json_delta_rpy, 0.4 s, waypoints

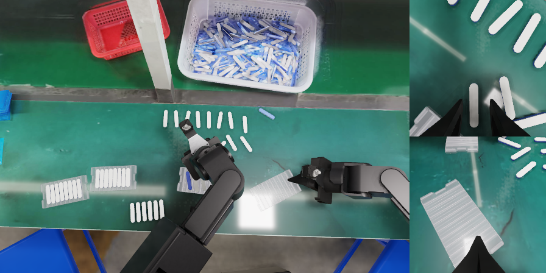R 464 -175 30, 19 72 -67, 97 -25 0, 0. L 561 59 19, 37 21 -91, 48 -88 -1, 29. Camera 354 59 896, 28 -3 -96, -10 -99 0

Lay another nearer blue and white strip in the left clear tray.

{"right": {"position": {"x": -0.5, "y": -0.2, "z": -0.9}, "rotation": {"roll": 0.0, "pitch": -0.2, "yaw": 0.1}}, "left": {"position": {"x": -2.3, "y": -0.6, "z": -3.5}, "rotation": {"roll": -0.1, "pitch": 0.4, "yaw": 0.1}, "grip": 0.30}}
